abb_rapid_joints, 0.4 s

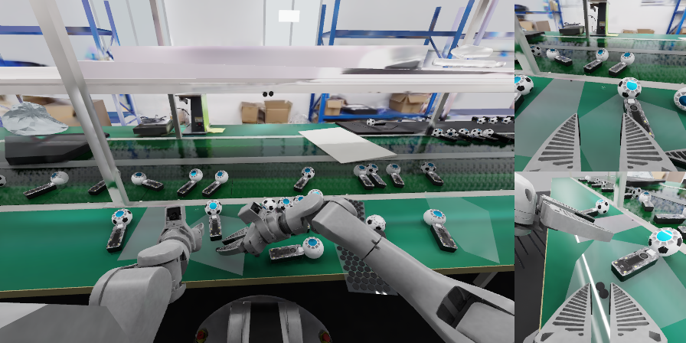R joints -63 -26 -40 -106 9 -46 43, 232 135 25, 21 76 -62, 96 -27 -1, 32. L joints 108 -7 6 -145 -1 62 20, 257 253 78, 82 20 -53, 24 -97 0, 72. Base. Camera -242 23 573, 87 1 -49, 1 -100 0
T_ROB_R: MoveAbsJ [-62.7,-26.2,-40.3,-106.4,9.2,-46.0,43.4], vmax, fine, tool0;
T_ROB_R: g_MoveTo 31.6;
T_ROB_L: MoveAbsJ [108.4,-7.4,6.0,-145.3,-1.1,62.4,19.6], vmax, fine, tool0;
T_ROB_L: g_MoveTo 71.9;
Set_base [0.0,0.0,0.0];

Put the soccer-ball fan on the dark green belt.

T_ROB_R: MoveAbsJ [-62.7,-25.7,-40.7,-105.0,8.9,-44.8,43.1], vmax, fine, tool0;
T_ROB_R: g_MoveTo 32.8;
Set_base [0.0,0.1,0.0];
